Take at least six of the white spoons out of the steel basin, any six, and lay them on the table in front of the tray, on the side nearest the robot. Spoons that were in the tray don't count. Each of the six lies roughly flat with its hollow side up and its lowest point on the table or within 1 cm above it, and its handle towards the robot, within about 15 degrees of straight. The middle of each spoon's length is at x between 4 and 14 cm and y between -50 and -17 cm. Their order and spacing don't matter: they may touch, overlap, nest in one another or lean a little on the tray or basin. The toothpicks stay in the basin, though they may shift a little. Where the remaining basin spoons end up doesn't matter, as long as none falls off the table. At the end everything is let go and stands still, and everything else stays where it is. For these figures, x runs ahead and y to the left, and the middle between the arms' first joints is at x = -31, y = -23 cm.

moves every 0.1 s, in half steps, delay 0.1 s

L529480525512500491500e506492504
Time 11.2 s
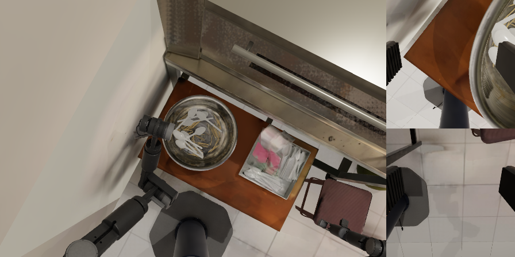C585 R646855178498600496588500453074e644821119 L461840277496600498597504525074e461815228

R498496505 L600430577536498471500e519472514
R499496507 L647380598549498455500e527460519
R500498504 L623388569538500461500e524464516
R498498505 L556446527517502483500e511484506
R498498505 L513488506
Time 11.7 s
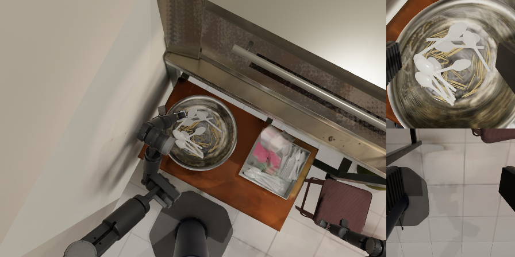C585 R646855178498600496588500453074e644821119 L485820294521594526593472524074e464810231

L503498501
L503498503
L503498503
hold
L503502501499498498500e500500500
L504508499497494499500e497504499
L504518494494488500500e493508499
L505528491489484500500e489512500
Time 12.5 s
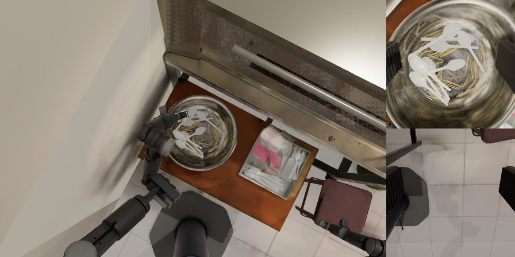C585 R646855178498600496588500453074e644821119 L486821293522594526592471527074e464810231

L504534490487480501500e485514500
L503540486486476501500e482518499
L503548481486472503500e479522496
L503554480484470504500e477524496
L501556476483470505500e477522496
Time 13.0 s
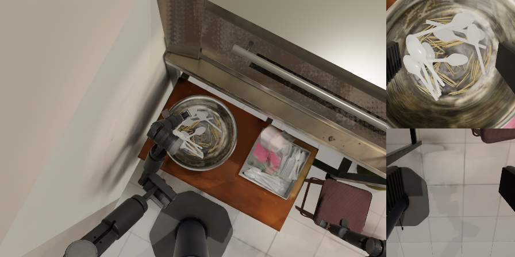C585 R647855178498600496588500453074e644821119 L488831289516597518583477551074e460814230

L499558475483468507500e476522494
L498558473485468506500e476524494
L494558470486468508500e475522493
L493556471487470510500e476520494
L493550473488472509500e479518496
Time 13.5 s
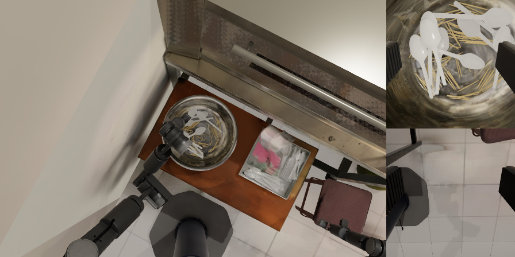C585 R647855178498600496588500453074e644821119 L488846282507600507563490577074e454820229

L492544475490476508500e483516494
L491536478491480506500e485512495
L493526483493486505500e488510496
L496516491497492503500e493504499
L499506496e497502499
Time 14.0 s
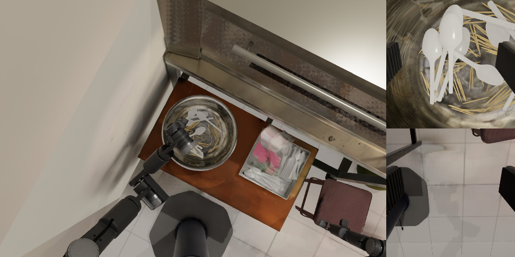C585 R647855178498600496588500453074e644821119 L486855276500600500547500588074e451823228

hold
hold
hold
hold
L507506497500500500460
L515512494500500500460
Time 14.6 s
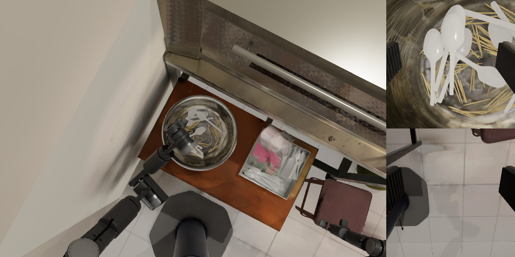C585 R647855178498600496588500453074e644821119 L487856276500600500547500588068e450823227

L518514491500500500460
L519516488500500500471
L521518487498500501490e489504504
L520514490e484502509
L513514495
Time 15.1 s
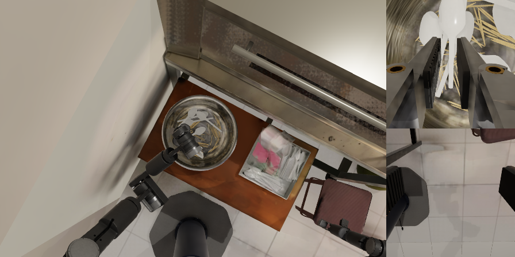C585 R647855178498600496588500453074e644821119 L492860273500600500547500588013e450824226

L518516491
L519516488
L519514488e491504504
L520516490500502500500e488502507
L515516494
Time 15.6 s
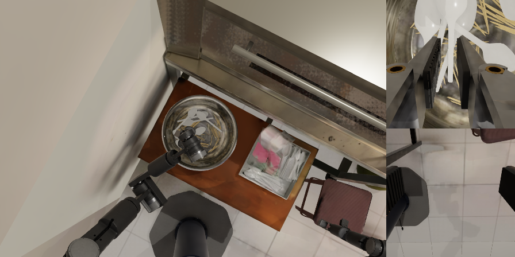C585 R647855178498600496588500453074e644821119 L497863271500600500547500588013e450825226

L518516491
L519514488
L517516489e490502506
L518520491e484502509
L513520495
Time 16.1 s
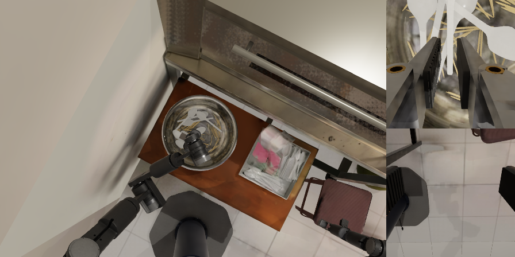C585 R647855178498600496588500453074e644821119 L502868268500600500547500588013e449825226

L510514494
L509518494
L509524494e483504507
L506524493e480502510
L500526500
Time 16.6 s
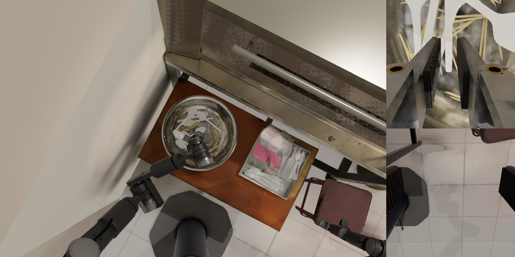C585 R647855178498600496588500453074e644821119 L505873267500600500547500588013e448826226

L504528499
L503518497
L501514497
L500518500e482500509
L499516498e479498513
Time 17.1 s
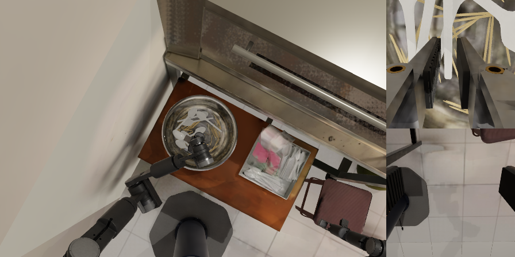C585 R647855178498600496588500453074e644821119 L506878266500600500547500588013e446827226

L494510502
L498504501500500500494
L498502501500500500494
hold
hold
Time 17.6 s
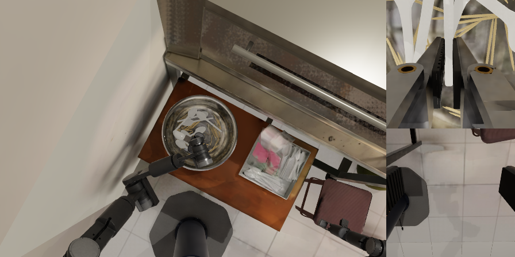C585 R647855178498600496588500453074e644821119 L506880267500600500547500588006e443827227

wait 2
L500500500
L500498500
L500494500
L502488499
L503480501e496488517
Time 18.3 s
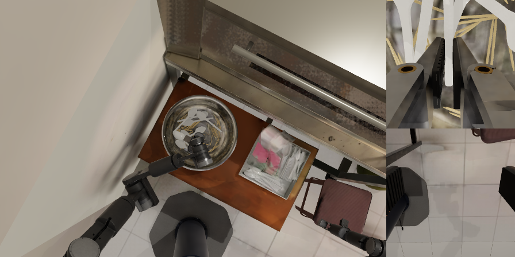C585 R647855178498600496588500453074e644821119 L506880267500600500547500588006e443827228

L503474501e497486519
L498478505
L503480501
L503474501
L503478503
